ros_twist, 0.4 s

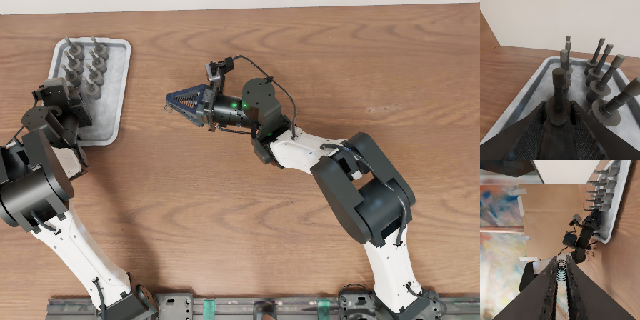R 396 176 190, 20 98 3, 3 2 -100, 15. L 505 466 30, 94 14 -32, 15 -99 1, 26. Camera 24 24 895, 33 3 -94, -1 -100 -3

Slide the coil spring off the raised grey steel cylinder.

right_twist: {linear: {x: -0.001, y: -0.001, z: -0.002}, angular: {x: -0.01, y: 0.00, z: 0.01}}
right_gripper: {position: 0.009}
left_twist: {linear: {x: 0.001, y: 0.001, z: 0.002}, angular: {x: 0.00, y: 0.02, z: 0.01}}
left_gripper: {position: 0.016}
